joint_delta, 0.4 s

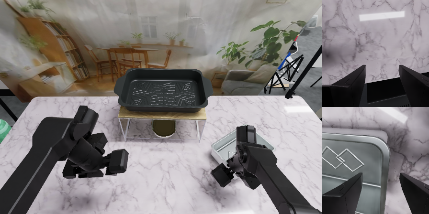R joints -10 83 50 -37 1 136, 304 -277 69, 33 -8 -94, -51 82 -25, 48. L joints -5 80 76 -84 15 -5, 225 157 183, 0 -26 -97, 0 -97 26, 43. Camera 12 -13 721, 68 1 -73, 1 -100 -1

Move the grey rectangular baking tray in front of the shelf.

R500512479533500500453 L500500500500500500501
